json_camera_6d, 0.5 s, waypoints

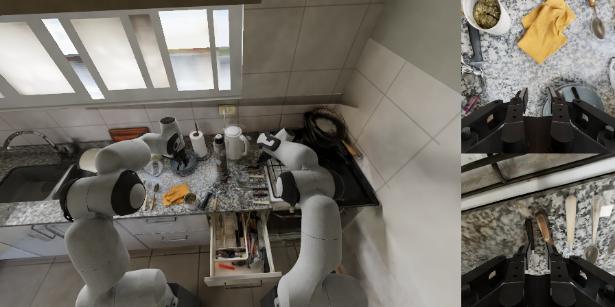R 186 66 1269, -41 56 72, -19 72 -67, 22. L -285 62 1132, 2 66 75, -94 -25 25, 29. Camera 1268, -3 -67 -75
{"right": {"position": [0.186, 0.066, 1.269], "rotation": [0.892, 0.409, 0.191, -0.186, 0.719, -0.670], "gripper": 0.022}, "left": {"position": [-0.285, 0.062, 1.132], "rotation": [-0.353, 0.706, -0.614, -0.935, -0.249, 0.252], "gripper": 0.029}}

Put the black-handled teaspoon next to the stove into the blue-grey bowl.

{"right": {"position": [0.191, 0.057, 1.281], "rotation": [0.886, 0.392, 0.247, -0.144, 0.739, -0.658], "gripper": 0.022}, "left": {"position": [-0.285, 0.062, 1.132], "rotation": [-0.353, 0.705, -0.615, -0.935, -0.249, 0.252], "gripper": 0.029}}
